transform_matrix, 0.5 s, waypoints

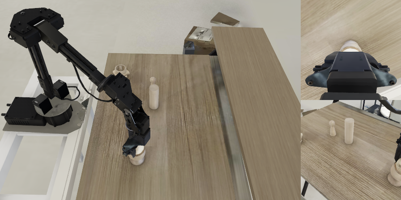R 266 -144 74, 0 1 -100, -49 -87 -1, 38. Camera 319 -478 645, -3 65 -76, 100 4 0
matrix: 0.869 -0.494 -0.001 0.266 -0.494 -0.869 0.007 -0.144 -0.004 -0.005 -1.000 0.074; gripper: 0.038

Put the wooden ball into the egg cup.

matrix: 0.869 -0.495 -0.003 0.266 -0.495 -0.869 0.008 -0.144 -0.006 -0.005 -1.000 0.071; gripper: 0.034
